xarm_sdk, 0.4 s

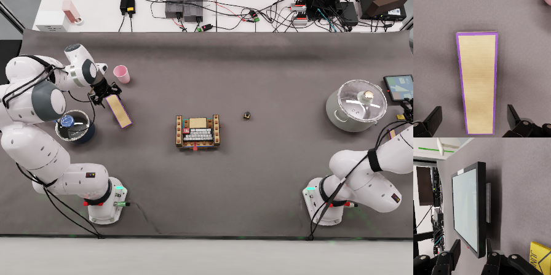R 467 -1020 59, 87 6 -50, -50 -3 -87, 39. L 453 544 76, -23 -14 -96, 54 -84 0, 89. Camera -154 26 1214, 34 1 -94, 1 -100 -1
right.set_servo_cartesian([466.9, -1019.9, 59.3, -119.9, 0.4, -86.2])
right.set_gripper_position(371)
left.set_servo_cartesian([453.5, 544.3, 75.6, -180.0, 15.6, 32.5])
left.set_gripper_position(850)

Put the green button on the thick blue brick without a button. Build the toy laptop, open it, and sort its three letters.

right.set_servo_cartesian([466.9, -1019.9, 59.3, -119.8, 0.3, -86.2])
right.set_gripper_position(368)
left.set_servo_cartesian([439.2, 539.8, 42.1, -179.2, 16.7, 32.7])
left.set_gripper_position(846)
